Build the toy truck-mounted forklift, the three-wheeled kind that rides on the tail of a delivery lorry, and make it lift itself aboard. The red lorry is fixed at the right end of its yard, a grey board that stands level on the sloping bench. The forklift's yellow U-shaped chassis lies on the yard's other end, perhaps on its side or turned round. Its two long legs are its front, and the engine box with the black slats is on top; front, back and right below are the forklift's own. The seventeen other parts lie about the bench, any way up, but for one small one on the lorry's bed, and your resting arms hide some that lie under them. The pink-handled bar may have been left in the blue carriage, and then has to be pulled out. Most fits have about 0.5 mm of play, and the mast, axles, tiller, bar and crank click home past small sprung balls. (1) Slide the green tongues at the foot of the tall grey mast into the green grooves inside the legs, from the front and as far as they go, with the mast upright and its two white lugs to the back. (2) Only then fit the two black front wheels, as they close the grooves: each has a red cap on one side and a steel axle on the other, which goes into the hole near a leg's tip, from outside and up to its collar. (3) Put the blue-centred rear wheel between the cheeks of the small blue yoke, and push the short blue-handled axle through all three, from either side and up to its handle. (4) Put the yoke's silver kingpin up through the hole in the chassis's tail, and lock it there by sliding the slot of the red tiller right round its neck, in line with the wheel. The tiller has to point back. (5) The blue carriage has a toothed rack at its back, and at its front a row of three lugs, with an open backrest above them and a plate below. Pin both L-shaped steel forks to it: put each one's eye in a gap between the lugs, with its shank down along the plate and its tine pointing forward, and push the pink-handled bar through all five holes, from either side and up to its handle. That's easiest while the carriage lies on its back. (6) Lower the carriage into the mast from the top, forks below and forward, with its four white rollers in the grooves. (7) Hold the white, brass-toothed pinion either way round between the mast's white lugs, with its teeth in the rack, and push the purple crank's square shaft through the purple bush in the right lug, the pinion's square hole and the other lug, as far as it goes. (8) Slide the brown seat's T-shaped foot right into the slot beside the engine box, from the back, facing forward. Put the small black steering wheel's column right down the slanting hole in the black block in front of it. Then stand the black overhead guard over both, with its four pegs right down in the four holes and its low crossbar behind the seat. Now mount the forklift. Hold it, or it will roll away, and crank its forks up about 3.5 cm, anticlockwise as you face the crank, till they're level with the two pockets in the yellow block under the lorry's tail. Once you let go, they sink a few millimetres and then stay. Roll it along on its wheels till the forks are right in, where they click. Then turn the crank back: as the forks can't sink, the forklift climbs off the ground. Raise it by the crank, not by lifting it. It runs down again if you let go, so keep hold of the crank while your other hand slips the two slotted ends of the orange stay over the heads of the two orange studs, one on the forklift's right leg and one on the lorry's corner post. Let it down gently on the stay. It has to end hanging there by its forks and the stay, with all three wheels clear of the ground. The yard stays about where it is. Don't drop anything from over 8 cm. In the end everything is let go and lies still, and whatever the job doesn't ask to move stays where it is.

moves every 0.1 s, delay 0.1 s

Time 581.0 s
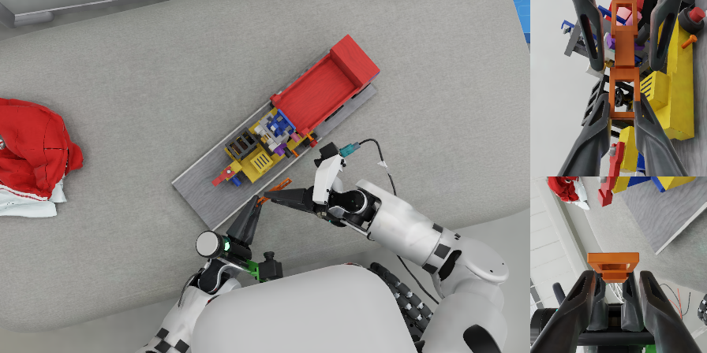C583 R505733269413548513544587478026e576703238 L501733266545502589542588477014e460712197

R498501500
R497501500
R497501501
hold
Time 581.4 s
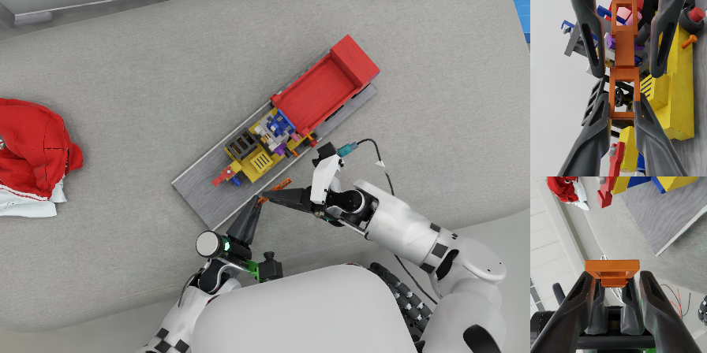C583 R504733269413548512544587478026e576704238 L501733266545502589542588477014e460712197

hold
hold
hold
R500500500500501501473
R500500500500501501473
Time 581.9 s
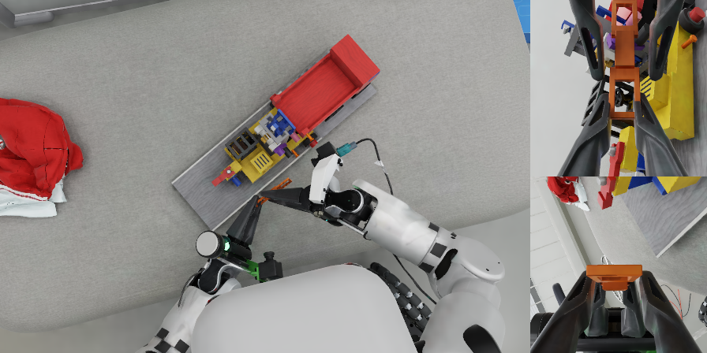C583 R504733270413547513544587478020e575704238 L501733266545502589542588477014e460712197

R500501500499500500487
R500501500500500500492
R501501500500500500492
R501501500500500500492
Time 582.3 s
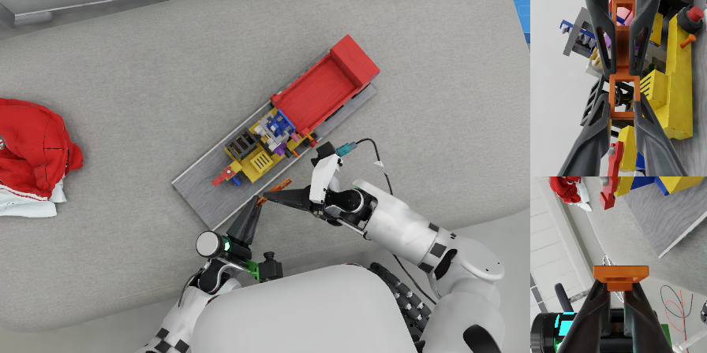C583 R504733270413547513543587478009e575704238 L501734266545502589542588477014e460712197

hold
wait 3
L500499500500500500528
L500499500500500500528
L499501499500500500521
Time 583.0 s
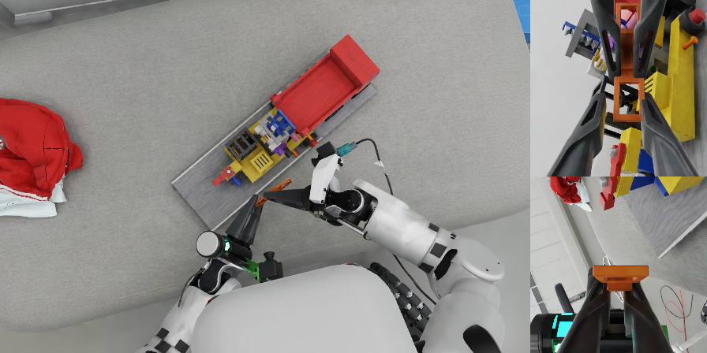C583 R504734270413547513543587477009e575704238 L501733266545501589543587477029e460712197

L499502499
L500502499
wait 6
L497501494e497499495
L491500484e490497487
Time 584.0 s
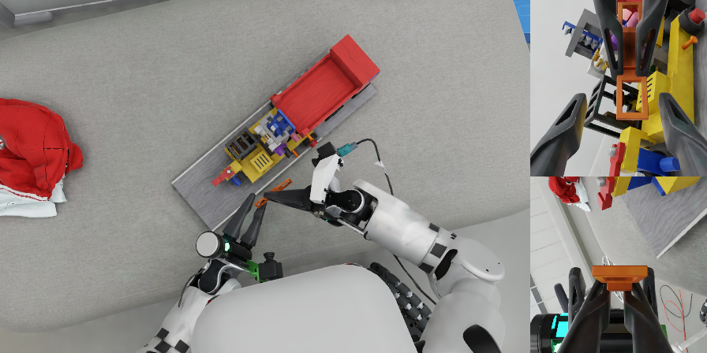C583 R504734270413547513544587477009e575704238 L501733266545502589543588477041e460712197

L491499482e488496485
L495500490e494497492
L499499498
hold
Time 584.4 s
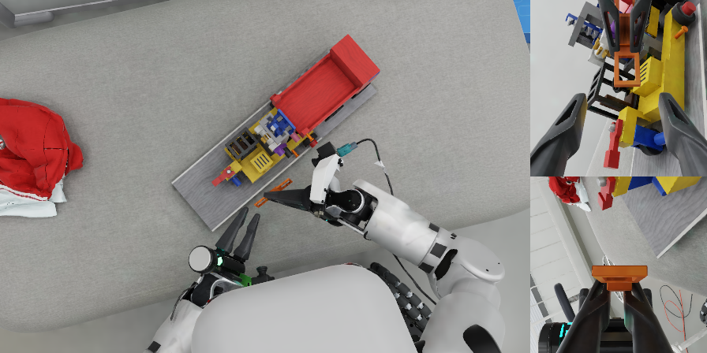C583 R504734270413547513543587477009e575704238 L498733261545502589542588477041e457711193

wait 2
R501501502503500498492e501498502
R507505507511497493492e504494507
R515510514522494487492e508488513
R523512521530492483492e511482517
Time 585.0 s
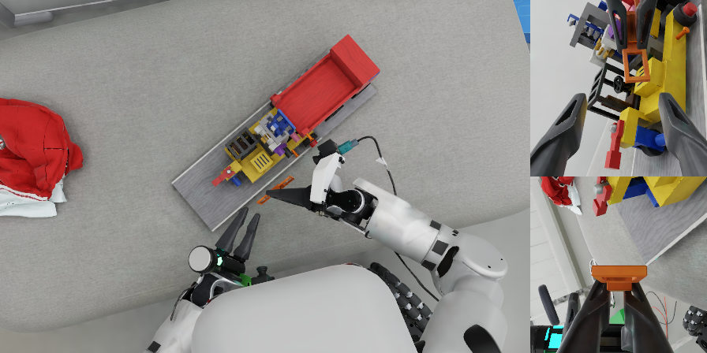C583 R506735272416551516550586490009e577702240 L498733261545502589542588477041e457711193

R530510525533489481492e513477518
R536506526533488481492e515474517
R539503525531487482492e515474513
R537501521526487484492e513476509
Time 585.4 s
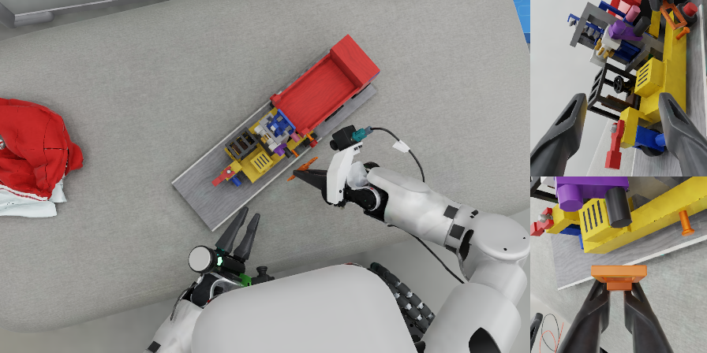C583 R519738282427561530568563538009e582693246 L498733261545502589543588477041e457711193

R530499515519490488492e510481506
R519499509511494493492e506488503
R508500503504498497492e503496501
R502500501
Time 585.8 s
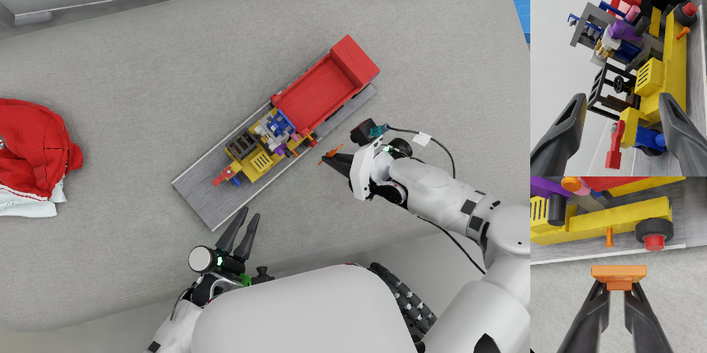C583 R529738287431563536569541559009e585686249 L498733261545502589543588477041e457711193

hold
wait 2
L502501502499500501500e501500502
L509505507496501504500e502501509
L517509513493503508500e504502519
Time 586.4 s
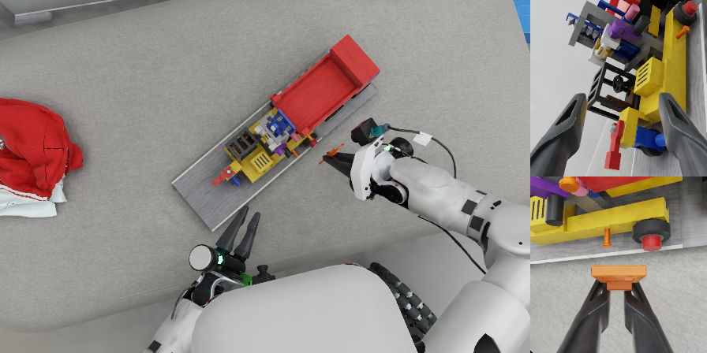C583 R529738287432563536569541559009e586686249 L499734262545506589540588474041e457711196

L522510518492505513500e506501527
L524510521492505519500e507499533
L523508523494505524500e508497537
L519505523497505528500e509493538
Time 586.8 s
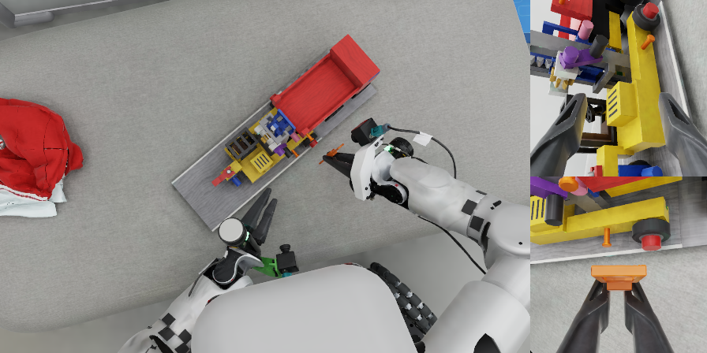C583 R530738287432563536569541559009e586686249 L508739269546526585519591462041e460711205

L512501523501503531500e509490537
L506496523505502531500e509488533
L502492521507501528500e508488527
L499491517507500522500e506490520
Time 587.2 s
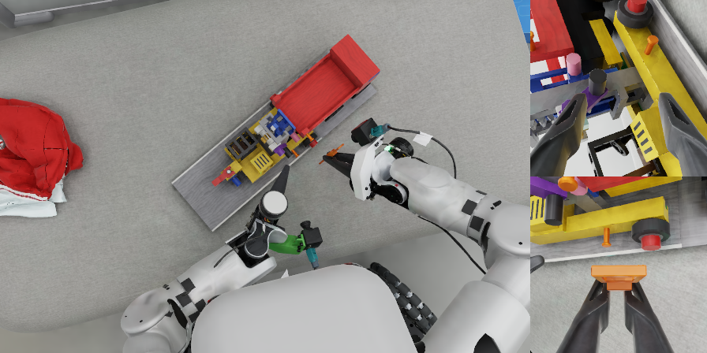C583 R530738287432563536569541559009e586686249 L512739278532543584477590464041e463707219

L499493510505500514500e503493512
L499497504502500505500e501497505
hold
hold
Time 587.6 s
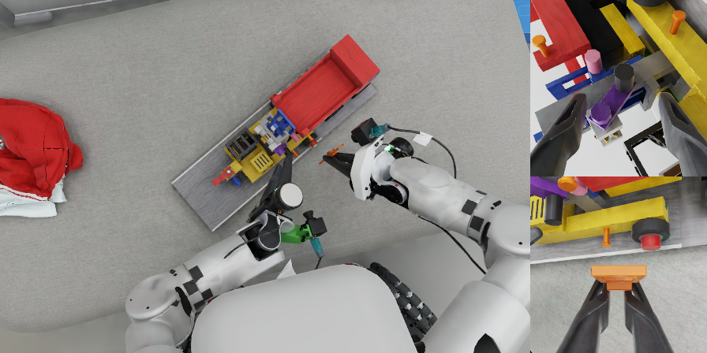C583 R530738287432563536569541559009e586686249 L512736282525542587462587468041e465705224

hold
hold
L499501501500500501482
L498501503500500501482
L499501503500500500490
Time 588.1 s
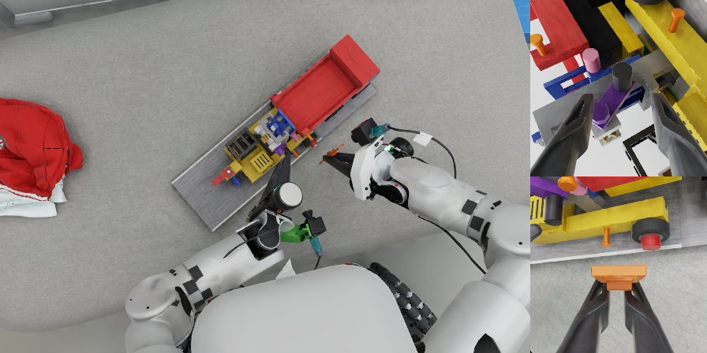C583 R530738287432563536569541559009e586686249 L511737283525543587461587468024e465705225

L500500502
L502501503
L502501504
L502501503
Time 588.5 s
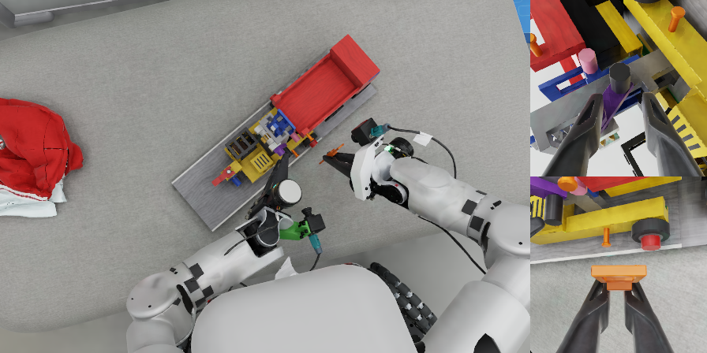C583 R530738287432563536569541559009e586686249 L511737284525543587462587468024e465705225

L501501503
L501501503
L501500502
L502500502
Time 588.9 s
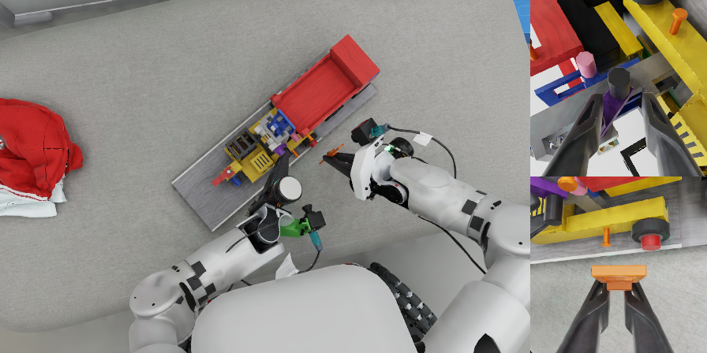C583 R530738287432563536569541559009e586686249 L511738285525543587462587468024e467704226

L502501503
L502501503
L501500503
L501500503
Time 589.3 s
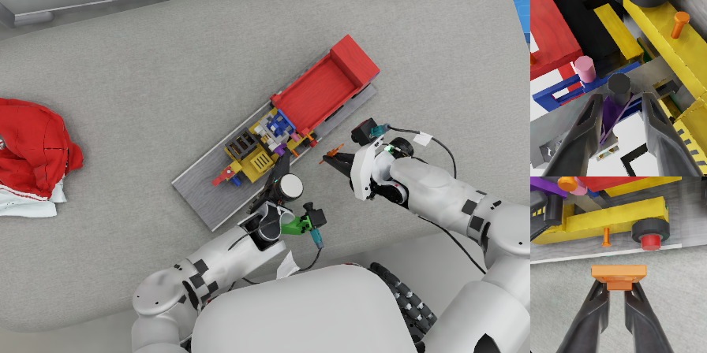C583 R530738287432563536569541559009e586686249 L512738286525543587462587468024e468704226

L502501503
L502501503
L502501503
hold
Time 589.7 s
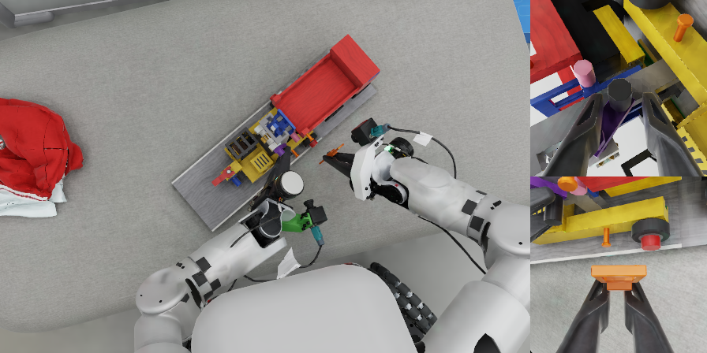C583 R530738287432563536569541559009e586686249 L512739287525543587462587468024e469704227

hold
hold
hold
L500499500500500500477
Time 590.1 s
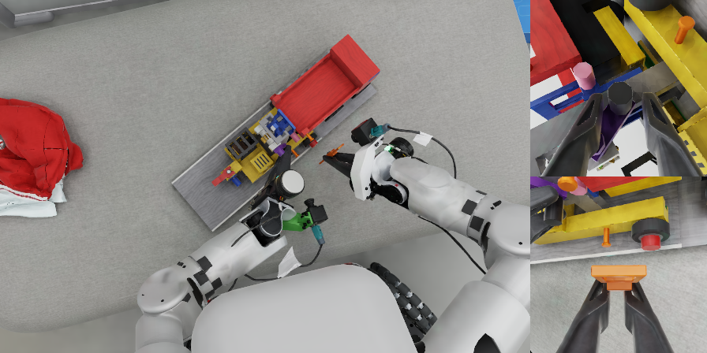C583 R530738287432563536569541559009e586686249 L512739287525543587462587468024e469704227

L500499500500500500477
L499500500500500500491
L499500500500500500492
L499500500500500500492
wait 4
L499501499
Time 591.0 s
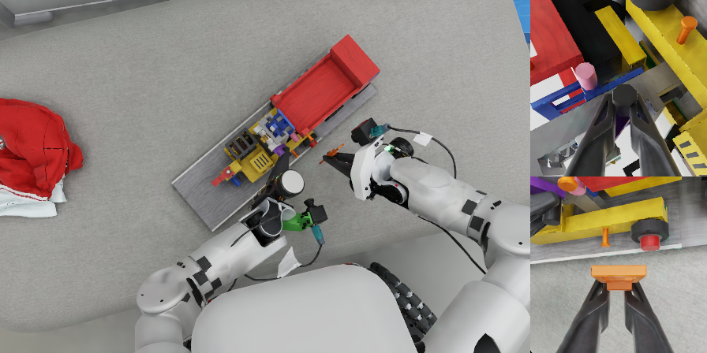C583 R530738287432563536569541559009e586686249 L512739287525543587462587468010e469704227

L499501499
L498502498
L498502497
L498502497
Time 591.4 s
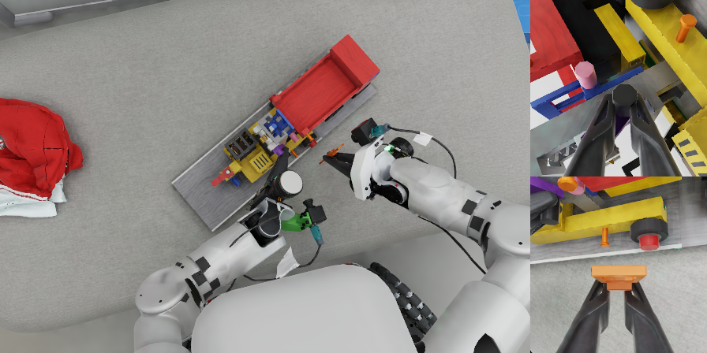C583 R530738287432563536569541559009e586686249 L512739287525542587462587469010e468704227

L498502497
L497502497
L497501497
L498501498
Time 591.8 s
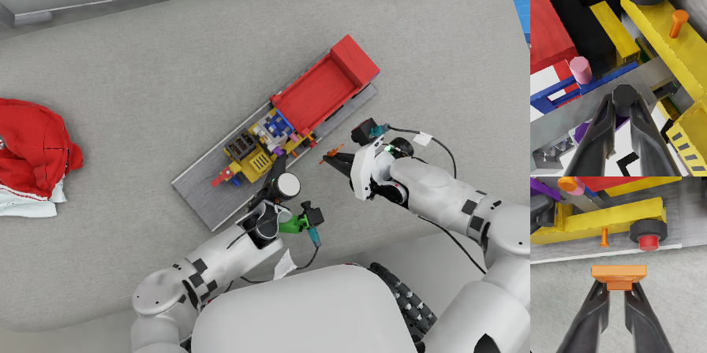C583 R530738287432563536569541559009e586686249 L511739286525543587462587469010e467704226

L498501498
L498501497
L498501497
L498501497
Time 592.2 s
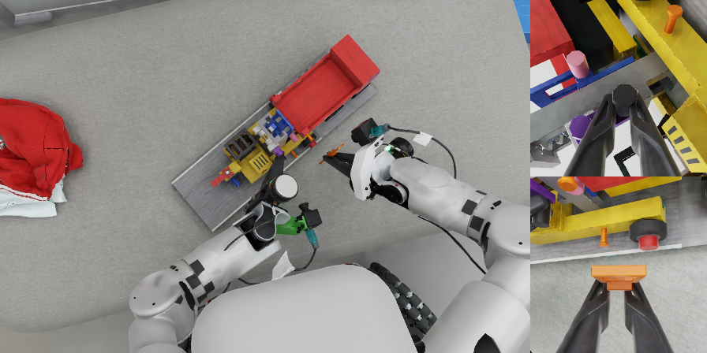C583 R530738287432563536569541559009e586686249 L510739285525543587462587468010e466704226

L498500497
L498500498
L498500498
L498499497
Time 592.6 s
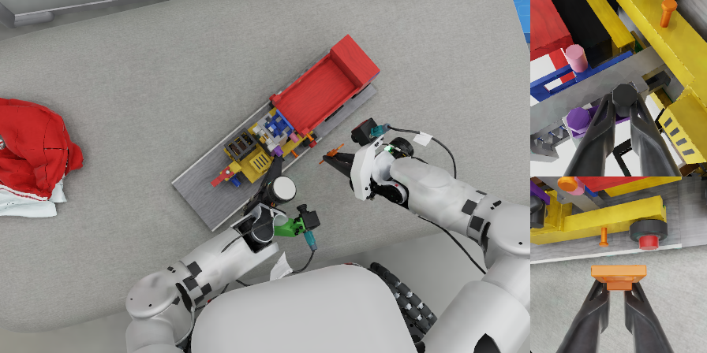C583 R530738287432563536569541559009e586686249 L509739285525543587462587469010e465704225

L498499497501500499491
L498499498
L499500498
L499499498
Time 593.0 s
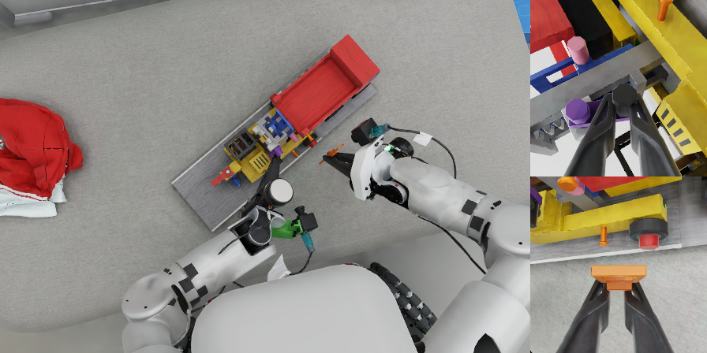C583 R530738287432563536569541559009e586686249 L508738284526542587463588469010e463704225

L499499498
L498498498501499499492
L498498498
L499498498
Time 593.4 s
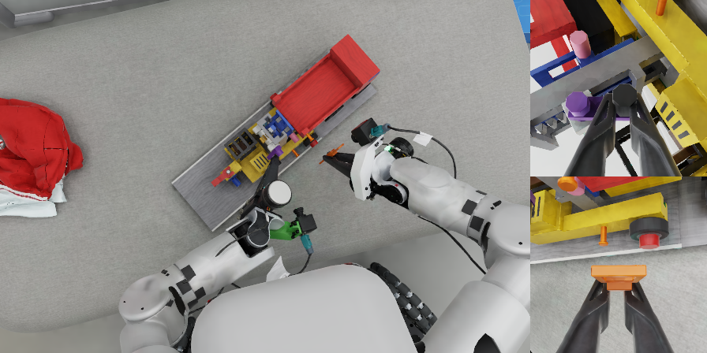C583 R530738287432563536569541559009e586686249 L508737283526541588463588470010e462704224

L499499499
L499499499500500499492
L499498498
L499497498501500499492
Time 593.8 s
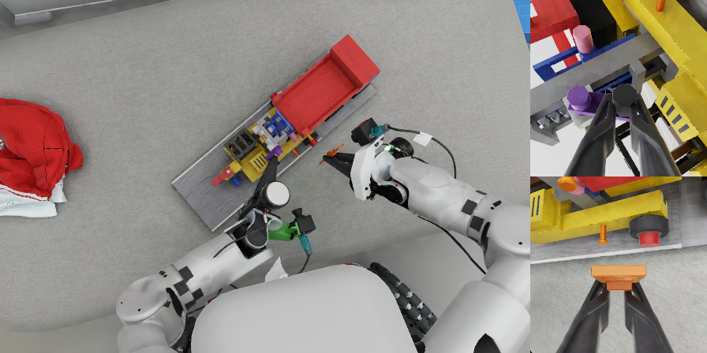C583 R530738287432563536569541559009e586686249 L507737283526540588464588470010e462704224

L499498499
L499498499
L500498499501500499492
L500498499
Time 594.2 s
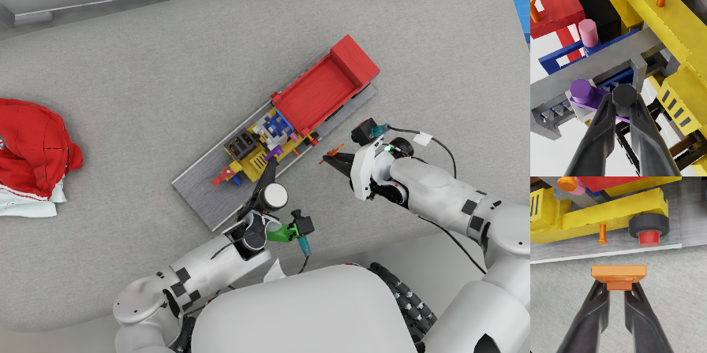C583 R530738287432563536569541559009e586686249 L507736283526539588465589471010e460704223

L499497498
L499497498
L500497499
L500497499
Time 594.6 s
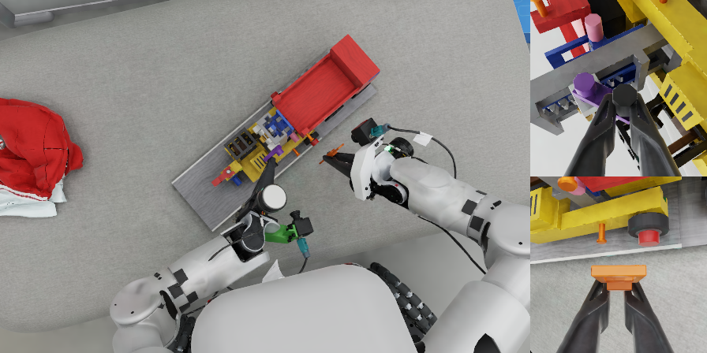C583 R530738287432563536569541559009e586686249 L506735282526539588465589471010e460704223

L499497499
hold
L500498500
L500497499
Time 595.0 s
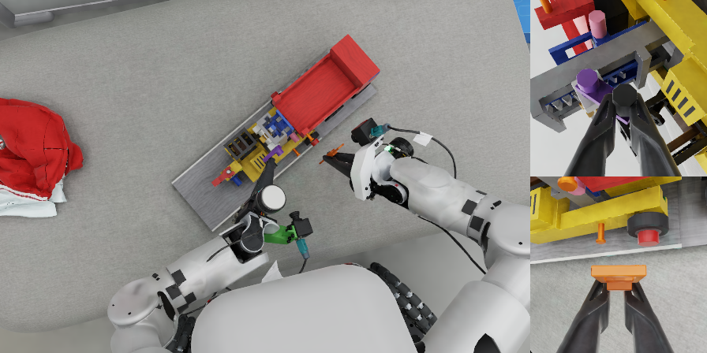C583 R530738287432563536569541559009e586686249 L506734282526539588465589471010e459704223

L500497499
L500497500
L500496500
L500496500
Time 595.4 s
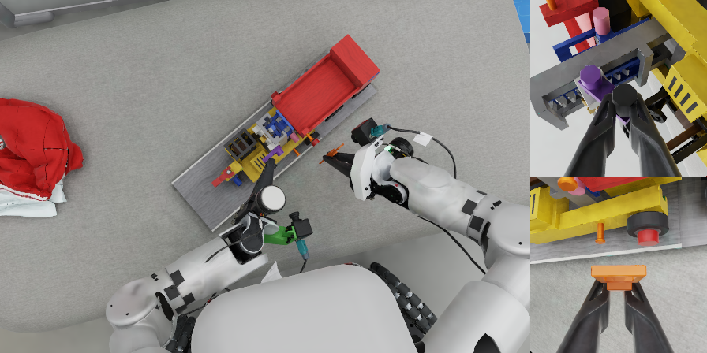C583 R530738287432563536569541559009e586686249 L506733282526539588465589471010e458704223

L500497500
hold
hold
hold
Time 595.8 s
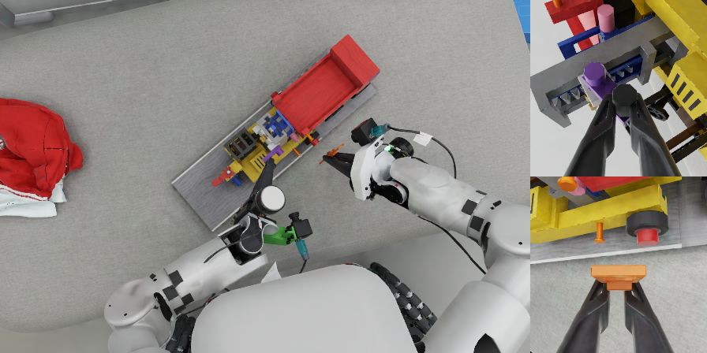C583 R530738287432563536569541559009e586686249 L506732282526539588465589471010e458704223

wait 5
L500499500
L500498499
L500497499
L500497499
L499497499
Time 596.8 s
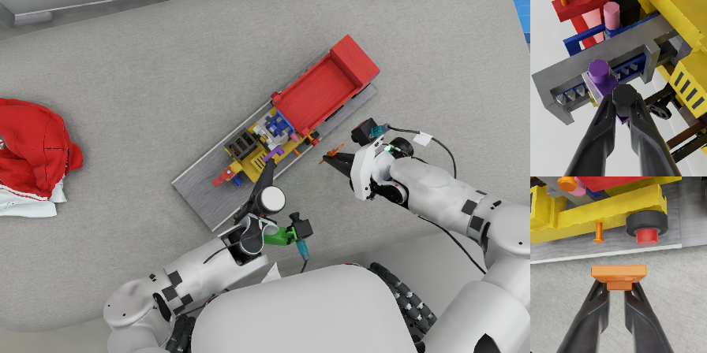C583 R530738287432563536569541559009e586686249 L506731281526539588465589471010e457704223

L499498499
L499498500
hold
L500498500
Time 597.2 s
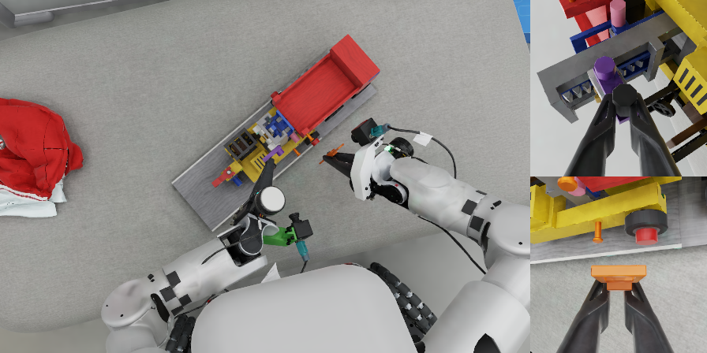C583 R530738287432563536569541559009e586686249 L506730281527539588465589471010e457703223

L500498500
L500498500
L500498500
L500497500
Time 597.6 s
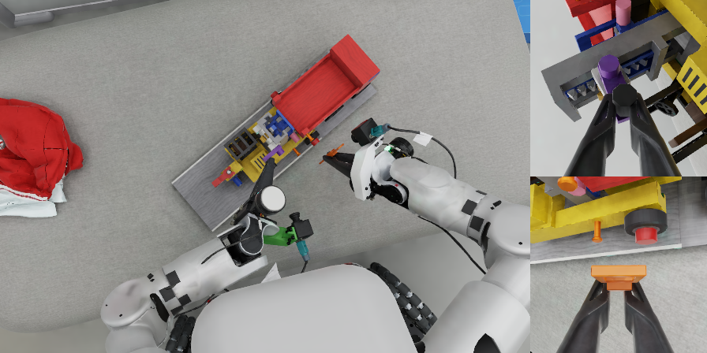C583 R530738287432563536569541559009e586686249 L506729281526539588465589471010e457703223

L500497500
L499498500
L500498500
L500498500
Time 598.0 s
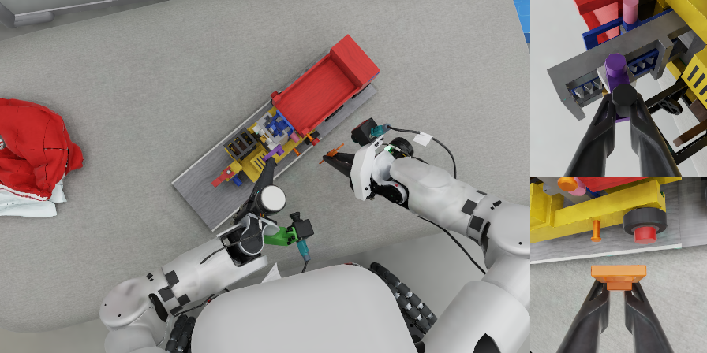C583 R530738287432563536569541559009e586686249 L506727281526539588465589471010e457703223

L500498500
L500498500
L500497500
L501497500
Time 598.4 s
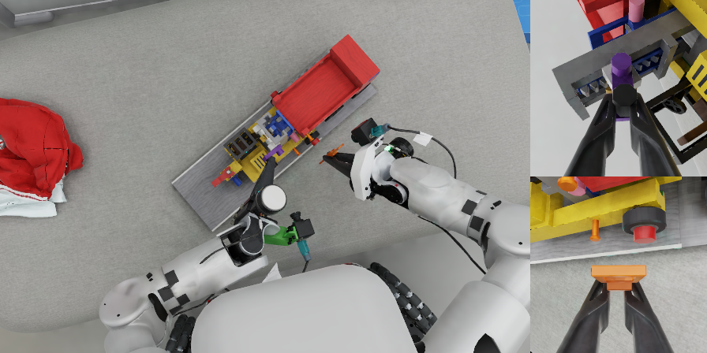C583 R530738287432563536569541559009e586686249 L506726282526539588465589471010e457703223

hold
L501499501
L501498501
L501497501
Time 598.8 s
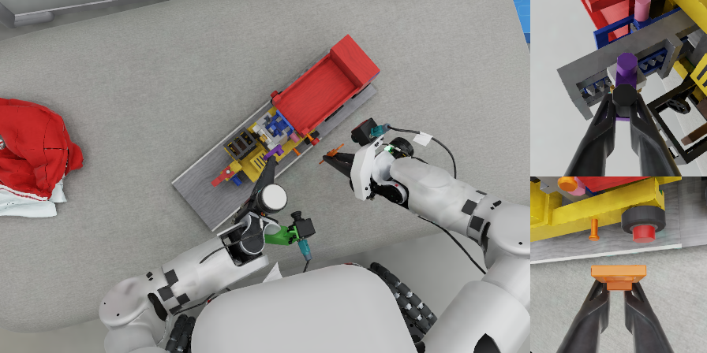C583 R530738287432563536569541559009e586686249 L506725282526539588465589471010e457703224

L501497501
L501497501
L502498500
L501498500
